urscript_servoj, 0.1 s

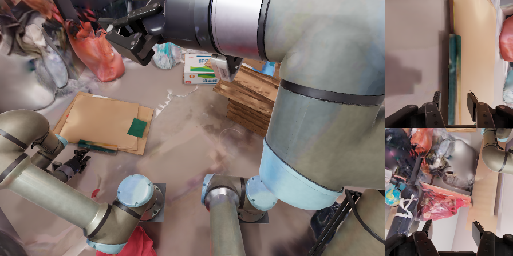R joints 85 -135 74 -84 -33 -44, 105 130 1017, 51 80 -32, -86 46 -22, 60. L joints 152 -37 104 2 139 -26, 272 593 69, 78 -15 -61, 60 -10 79, 41. Camera -181 31 1202, 49 -1 -87, 1 -100 1
servoj([1.4814, -2.3507, 1.2944, -1.4713, -0.5754, -0.7610]) # right
rq_move(81) # right
servoj([2.6599, -0.6469, 1.8213, 0.0369, 2.4205, -0.4516]) # left
rq_move(136) # left

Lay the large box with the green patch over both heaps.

servoj([1.5326, -2.2538, 1.3901, -1.4585, -0.4820, -0.5521]) # right
rq_move(79) # right
servoj([2.6145, -0.5895, 1.7971, -0.0439, 2.4043, -0.5169]) # left
rq_move(192) # left
